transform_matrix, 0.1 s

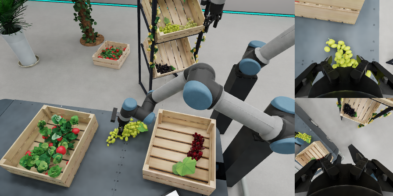R 324 -242 584, 0 1 -100, -64 -76 -1, 85. L 830 238 83, 31 0 -95, 10 -99 3, 85. Camera 549 861 1123, 10 -66 -74, -99 -15 0
right matrix: 0.765 -0.644 -0.001 0.324 -0.644 -0.765 0.008 -0.242 -0.006 -0.005 -1.000 0.584; gripper: 0.085
left matrix: 0.945 0.095 0.312 0.830 0.100 -0.995 0.001 0.238 0.311 0.030 -0.950 0.083; gripper: 0.085

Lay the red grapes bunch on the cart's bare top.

right matrix: 0.765 -0.644 -0.002 0.324 -0.644 -0.765 0.008 -0.242 -0.006 -0.005 -1.000 0.584
left matrix: 0.943 0.150 0.298 0.817 0.156 -0.988 0.005 0.239 0.295 0.042 -0.955 0.093
